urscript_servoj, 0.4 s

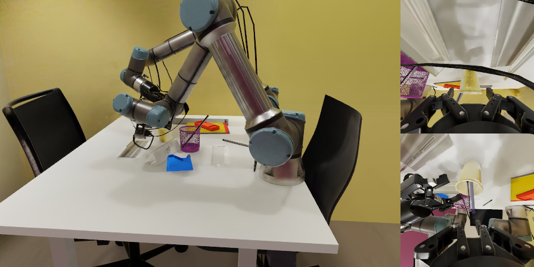R joints 82 -56 80 -46 -67 180, 438 -79 168, -79 51 -35, -49 -86 -14, 33. L joints 68 -59 116 -157 -149 -282, 478 -41 77, -25 -83 -51, 96 -28 -1, 87. Camera 196 1219 443, 8 -95 -30, -100 -8 0
servoj([1.4296, -0.9746, 1.3895, -0.8040, -1.1638, 3.1474]) # right
rq_move(158) # right
servoj([1.1813, -1.0221, 2.0174, -2.7380, -2.5989, -4.9191]) # left
rq_move(2) # left

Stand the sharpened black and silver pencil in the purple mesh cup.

servoj([1.5397, -1.7158, 2.1176, -1.5116, -1.2659, 3.5552]) # right
rq_move(156) # right
servoj([1.3178, -1.1993, 1.9243, -2.2437, -2.6116, -4.6528]) # left
rq_move(1) # left
